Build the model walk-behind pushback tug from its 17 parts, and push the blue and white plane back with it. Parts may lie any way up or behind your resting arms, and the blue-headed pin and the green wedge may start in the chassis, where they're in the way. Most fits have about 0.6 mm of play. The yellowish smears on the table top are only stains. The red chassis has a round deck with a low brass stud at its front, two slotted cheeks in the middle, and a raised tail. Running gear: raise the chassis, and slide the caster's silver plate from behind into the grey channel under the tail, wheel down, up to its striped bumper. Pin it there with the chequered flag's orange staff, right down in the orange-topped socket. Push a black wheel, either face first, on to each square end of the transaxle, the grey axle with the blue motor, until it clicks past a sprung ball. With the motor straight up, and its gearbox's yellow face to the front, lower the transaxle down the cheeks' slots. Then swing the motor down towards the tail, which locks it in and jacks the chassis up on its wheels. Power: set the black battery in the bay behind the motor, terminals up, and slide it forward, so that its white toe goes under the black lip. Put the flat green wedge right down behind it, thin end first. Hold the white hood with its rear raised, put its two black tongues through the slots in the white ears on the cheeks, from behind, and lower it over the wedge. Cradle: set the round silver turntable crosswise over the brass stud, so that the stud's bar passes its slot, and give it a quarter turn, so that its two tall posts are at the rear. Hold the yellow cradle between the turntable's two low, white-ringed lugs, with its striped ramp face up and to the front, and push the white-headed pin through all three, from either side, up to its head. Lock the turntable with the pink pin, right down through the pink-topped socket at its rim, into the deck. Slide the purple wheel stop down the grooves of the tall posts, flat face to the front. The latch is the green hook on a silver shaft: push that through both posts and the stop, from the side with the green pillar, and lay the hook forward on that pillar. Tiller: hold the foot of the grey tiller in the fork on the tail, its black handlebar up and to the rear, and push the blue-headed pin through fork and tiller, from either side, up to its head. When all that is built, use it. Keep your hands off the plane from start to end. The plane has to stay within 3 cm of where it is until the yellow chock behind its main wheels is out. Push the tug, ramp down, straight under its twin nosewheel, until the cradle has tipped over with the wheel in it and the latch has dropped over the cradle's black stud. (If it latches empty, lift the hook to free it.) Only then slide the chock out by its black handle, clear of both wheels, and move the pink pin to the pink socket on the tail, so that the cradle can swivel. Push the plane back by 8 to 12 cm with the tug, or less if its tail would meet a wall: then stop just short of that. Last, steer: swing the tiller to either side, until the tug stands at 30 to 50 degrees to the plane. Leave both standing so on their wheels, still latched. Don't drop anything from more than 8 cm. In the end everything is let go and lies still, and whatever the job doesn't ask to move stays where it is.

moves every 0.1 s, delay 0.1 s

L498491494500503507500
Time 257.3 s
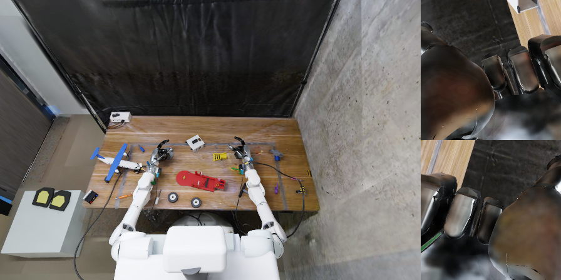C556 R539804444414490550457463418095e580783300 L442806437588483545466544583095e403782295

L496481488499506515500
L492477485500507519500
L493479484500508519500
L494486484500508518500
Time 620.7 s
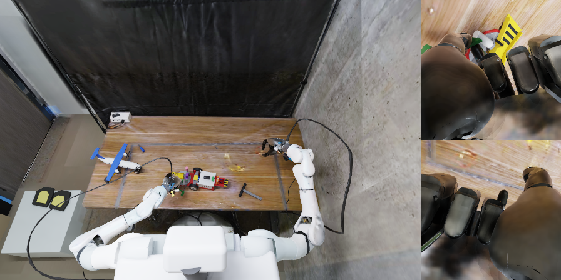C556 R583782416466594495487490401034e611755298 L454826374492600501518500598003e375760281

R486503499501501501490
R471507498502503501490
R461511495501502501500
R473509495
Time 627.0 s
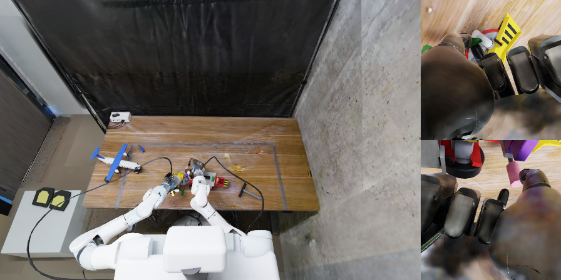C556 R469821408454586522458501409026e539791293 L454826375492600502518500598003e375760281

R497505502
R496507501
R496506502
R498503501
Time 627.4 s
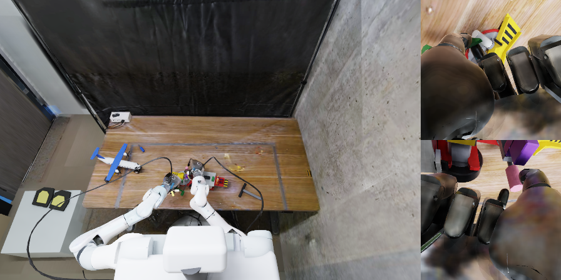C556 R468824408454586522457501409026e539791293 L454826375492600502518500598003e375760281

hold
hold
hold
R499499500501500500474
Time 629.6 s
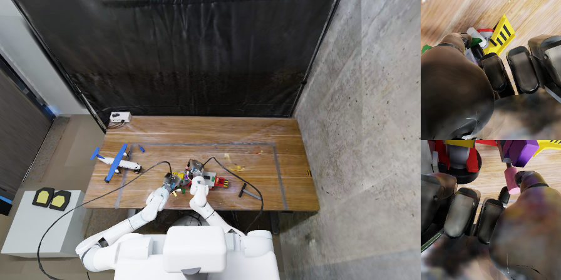C556 R468824408454586522457501410015e538791292 L454827377494600505505495600003e379766280

L501501504
L501501506
L500500500
L500500500
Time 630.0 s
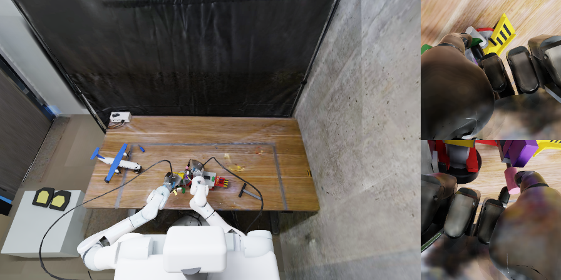C556 R468824408454586523457501410015e538791292 L455827378494600504506496600002e380767281

hold
hold
L500501503
L501501506
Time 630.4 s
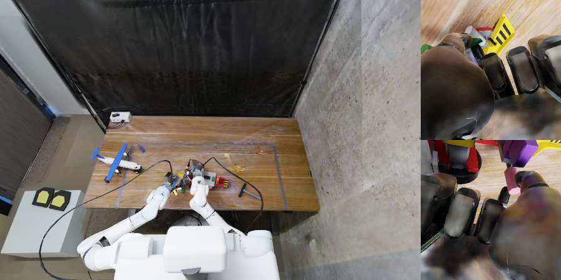C556 R468824408454586523457501410015e538791292 L455827378494600505506496600002e380767281

L501499508
L500500500
R498500499 L500500500500500500500
R498500499
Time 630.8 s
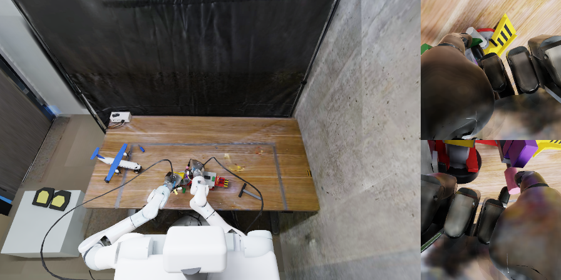C556 R468824409455586523457501410015e538791292 L455828379494600504506497600002e380767281

hold
L499498500
L498498499
L498497498
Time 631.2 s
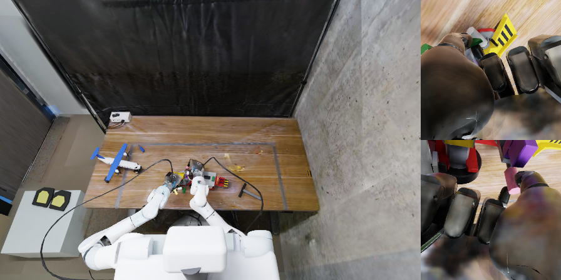C556 R468824408454586523457501410015e538791292 L455828378494600503506497600002e380767281

L498496497501499500500
L498497498
L499499498
hold
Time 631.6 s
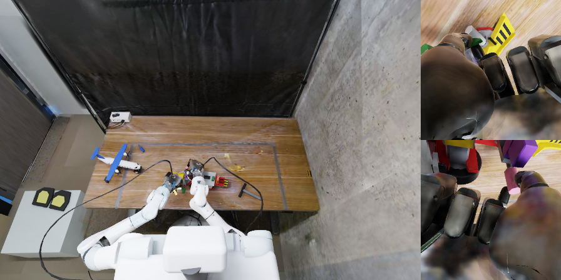C556 R468824408454586522457501410015e538791292 L455827378494600504505496600002e380767281

hold
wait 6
L500502501503498501500
L500503502505496502500
L503504500503497501500
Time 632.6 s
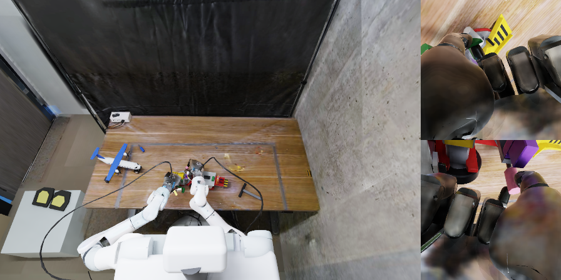C556 R468824408454586523457501410015e538791292 L454827378492599507504493600002e380767280

L502503501
L502501503
L502500504
L501499505
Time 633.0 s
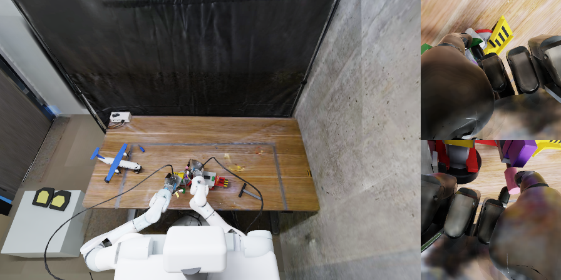C556 R468824408454586523457501410015e538791292 L455828378491599508502492600002e382770279

L500498505
L500498506
L499497506
L500496506
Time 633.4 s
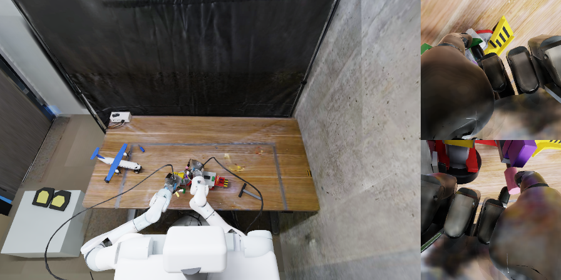C556 R468824408454586523457501410015e538791292 L455829378491599507502493600002e382770280

L500495506
L500495506
L501496506
L501496506
L502496506
L501497506
L501497506
